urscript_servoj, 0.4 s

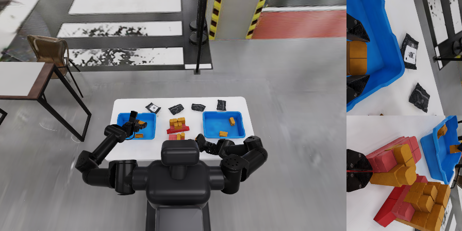R joints -58 -49 118 -90 -57 -18 -6, 399 -84 46, 46 69 -56, 83 -56 0, 2. L joints -21 57 -36 -102 61 36 8, 531 270 133, 65 -27 -71, -39 -92 0, 56. Camera -197 2 1437, 52 2 -86, 0 -100 -2
servoj([-1.0044, -0.8594, 2.0600, -1.5634, -0.9976, -0.3148, -0.1040]) # right
rq_move(250) # right
servoj([-0.3632, 1.0015, -0.6298, -1.7764, 1.0674, 0.6291, 0.1369]) # left
rq_move(118) # left

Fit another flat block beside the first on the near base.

servoj([-1.0049, -0.8589, 2.0623, -1.5649, -1.0015, -0.3057, -0.1037]) # right
rq_move(251) # right
servoj([-0.4495, 1.0230, -0.7515, -1.7981, 0.8748, 0.6028, -0.1696]) # left
rq_move(219) # left
